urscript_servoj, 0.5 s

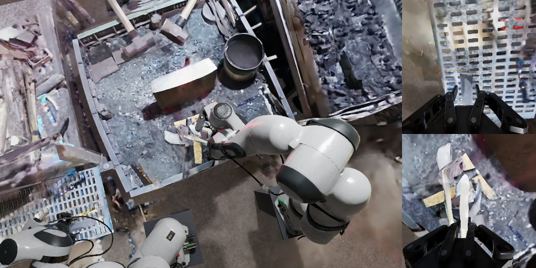R joints 35 25 -2 -138 7 163 -31, 412 -38 115, 0 2 -100, 84 -54 -1, 22. L joints 38 -9 32 -158 8 147 -28, 142 656 239, 0 -2 -100, 100 0 0, 54. Camera 198 92 1304, 18 -5 -98, -25 -97 0
servoj([0.6114, 0.4320, -0.0327, -2.4127, 0.1174, 2.8452, -0.5425]) # right
rq_move(193) # right
servoj([0.6654, -0.1624, 0.5573, -2.7505, 0.1452, 2.5714, -0.4876]) # left
rq_move(103) # left

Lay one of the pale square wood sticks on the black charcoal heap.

servoj([0.6960, 0.4267, -0.1026, -2.3549, 0.0674, 2.7356, -0.4722]) # right
rq_move(254) # right
rq_move(104) # left
